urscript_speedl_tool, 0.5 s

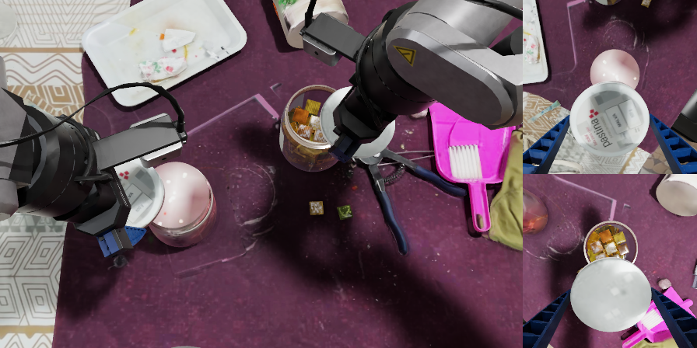R 122 675 281, -14 98 10, 60 1 80, 99. L -167 658 180, 19 97 15, 45 5 -89, 97. Camera 849, 0 95 30, 100 0 0

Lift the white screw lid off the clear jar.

speedl(in_tool([0.000, 0.000, 0.000, 0.00, 0.00, 0.00]), a=5) # right
rq_move(108) # right
speedl(in_tool([-0.005, 0.000, 0.018, 0.01, 0.00, 0.01]), a=5) # left
rq_move(112) # left
